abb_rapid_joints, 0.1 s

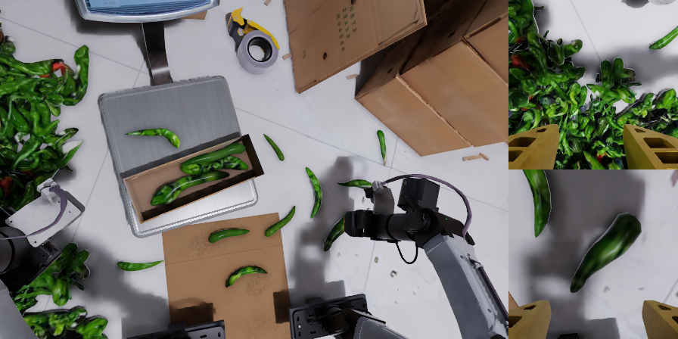R joints -25 91 51 -52 0 -14, 221 -284 131, -3 2 -100, -18 -98 -1, 59. L joints 37 106 102 -85 -1 85, 278 396 279, 1 4 -100, -75 -66 -3, 43. Camera 314 177 851, 9 -26 -96, -9 -96 25
T_ROB_R: MoveAbsJ [-24.6,91.3,50.8,-51.8,0.3,-13.8], vmax, fine, tool0;
T_ROB_R: g_MoveTo 59.2;
T_ROB_L: MoveAbsJ [36.6,105.9,102.1,-84.6,-0.8,85.2], vmax, fine, tool0;
T_ROB_L: g_MoveTo 43.4;

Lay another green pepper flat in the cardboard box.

T_ROB_R: MoveAbsJ [-25.5,89.6,46.8,-48.1,0.3,-0.3], vmax, fine, tool0;
T_ROB_R: g_MoveTo 59.8;
T_ROB_L: MoveAbsJ [36.8,108.0,102.1,-84.6,-0.3,85.4], vmax, fine, tool0;
T_ROB_L: g_MoveTo 43.5;
